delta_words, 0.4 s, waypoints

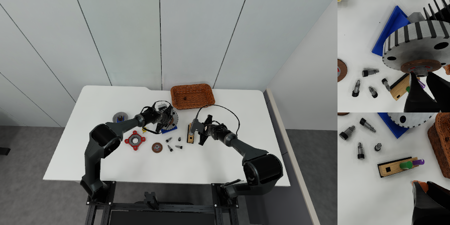R 191 875 429, -20 87 46, 33 -38 86, 15. L 14 891 493, 36 87 34, 48 -49 73, 22. Camera 1014, 1 85 52, 100 -2 0

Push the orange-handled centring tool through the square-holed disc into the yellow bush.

R left 72 up 39 away 14 tipaway 19 ccw 9 tipleft 10 close 15 L close 22
